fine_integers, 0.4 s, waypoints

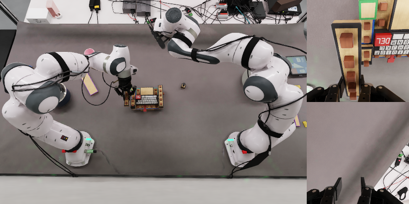R 594 -56 306, 40 -2 -92, 77 55 32, 39. L 263 212 138, -52 0 -85, 1 -100 -1, 32. Camera -154 26 1214, 34 1 -94, 1 -100 -1
59398,-5574,30561,13110,24320,2529,3858,26252,21215,13810,-30208,-205,8453,3159

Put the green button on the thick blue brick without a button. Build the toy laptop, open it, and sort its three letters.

62545,-11319,31897,15942,22596,3453,3837,26882,18207,10940,-30371,-468,8410,5
